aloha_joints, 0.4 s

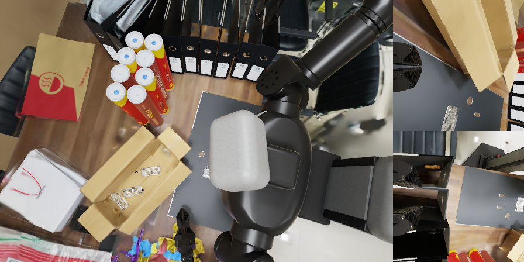R joints -43 -138 80 -88 -39 -70 72, 96 -556 378, 7 36 -93, 97 18 14, 30. L joints 56 23 26 -123 0 -5 -63, 188 243 82, 36 -71 -60, -90 -42 -4, 0. Camera 176 58 1112, 5 -18 -98, -96 -29 0
[0.969, 0.406, 0.462, -2.155, 0.008, -0.093, -1.092, 0.00, -0.743, -2.417, 1.391, -1.539, -0.675, -1.229, 1.249, 0.33]

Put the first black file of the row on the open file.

[0.969, 0.406, 0.462, -2.155, 0.008, -0.093, -1.092, 0.00, -0.821, -2.318, 1.431, -1.232, -0.536, -1.387, 1.353, 0.29]
